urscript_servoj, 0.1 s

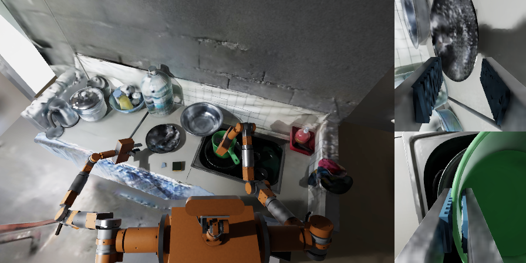R joints 146 -107 -82 -63 0 110 -55, 561 -82 286, 11 29 -95, 90 -44 -3, 6. L joints -107 -41 116 -80 81 -45 -26, 592 433 264, 54 -60 -59, -39 44 -81, 34. Camera -116 37 1493, 56 1 -83, -1 -100 -2
servoj([2.5415, -1.8647, -1.4369, -1.1061, -0.0006, 1.9234, -0.9540]) # right
rq_move(238) # right
servoj([-1.8618, -0.7125, 2.0229, -1.3975, 1.4087, -0.7804, -0.4600]) # left
rq_move(155) # left

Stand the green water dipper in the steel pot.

servoj([2.5036, -1.8557, -1.4407, -1.0426, -0.0036, 1.8426, -0.9699]) # right
rq_move(255) # right
rq_move(159) # left
